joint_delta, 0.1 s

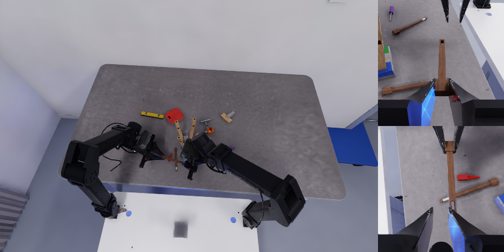R joints 46 83 56 -31 -22 -23, 201 -5 116, 6 61 -79, 97 -22 -9, 17. L joints -10 98 53 -45 62 85, 235 99 87, -19 -86 -47, -98 17 10, 15. Camera -108 -41 973, 50 3 -86, 5 -100 0

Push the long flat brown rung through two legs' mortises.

R513457499431524503517 L528495497497508513485
